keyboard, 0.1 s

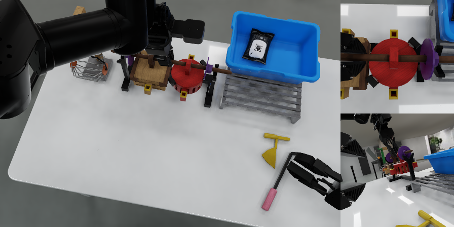R 341 737 173, -76 13 63, -5 96 -26, 46. L -2 712 481, 21 97 14, -21 18 -96, 12. Camera 896, 0 92 39, 100 0 0

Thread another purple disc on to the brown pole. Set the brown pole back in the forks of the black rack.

L> f5 x12
